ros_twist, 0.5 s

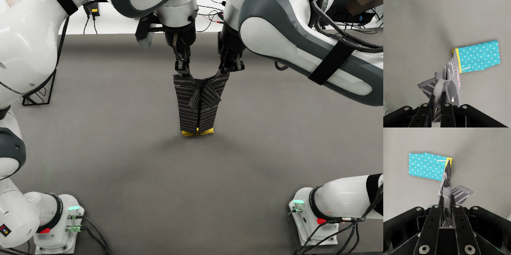R 352 -116 497, 1 10 -99, -96 -26 -4, 11. L 342 -6 495, -13 -8 -99, 99 -11 -12, 11. Camera -66 -7 1043, 39 -2 -92, -3 -100 1

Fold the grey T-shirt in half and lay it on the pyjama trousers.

right_twist: {linear: {x: 0.001, y: -0.002, z: 0.000}, angular: {x: 0.00, y: -0.01, z: 0.00}}
right_gripper: {position: 0.000}
left_twist: {linear: {x: -0.001, y: 0.000, z: 0.000}, angular: {x: 0.00, y: 0.00, z: 0.00}}
left_gripper: {position: 0.000}
